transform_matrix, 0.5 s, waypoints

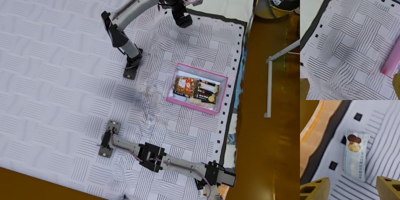R 545 -311 80, 25 -44 -87, -88 -47 -2, 54. L 218 407 321, 44 26 -86, 51 -86 0, 94. Camera 215 -168 1097, -5 19 -98, 96 27 0
right matrix: 0.394 -0.885 0.248 0.545 -0.770 -0.466 -0.435 -0.311 0.501 -0.020 -0.865 0.080; gripper: 0.054
left matrix: 0.736 0.512 0.443 0.218 0.442 -0.859 0.260 0.407 0.513 0.004 -0.858 0.321; gripper: 0.094

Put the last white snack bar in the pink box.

right matrix: 0.412 -0.875 0.253 0.560 -0.762 -0.483 -0.431 -0.339 0.500 -0.015 -0.866 0.017; gripper: 0.047
left matrix: 0.736 0.512 0.442 0.218 0.442 -0.859 0.260 0.407 0.513 0.004 -0.858 0.321
